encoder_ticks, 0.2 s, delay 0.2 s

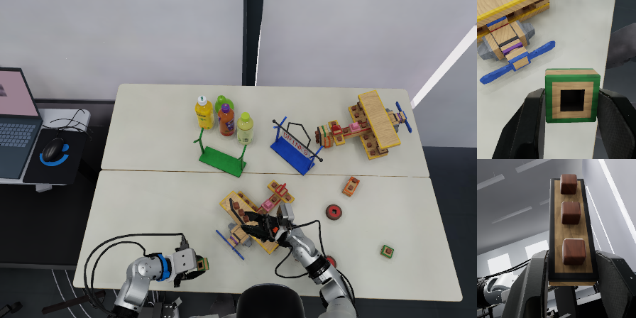R joints -37 -19 33 -1 73 -1 49, 250 51 281, 8 78 62, 94 15 -30, 31. L joints 40 78 43 -33 -48 14 -65, 160 166 156, 17 -73 -66, -97 -23 1, 31. Camera 41 49 1048, 44 2 -90, 2 -100 -2
1630,1834,2424,2035,2882,2041,2610,31,2508,2933,2543,1675,1502,2212,1308,31

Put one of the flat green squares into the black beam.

1616,1827,2419,2043,2889,2045,2644,16,2434,2900,2490,1717,1339,2163,1302,16
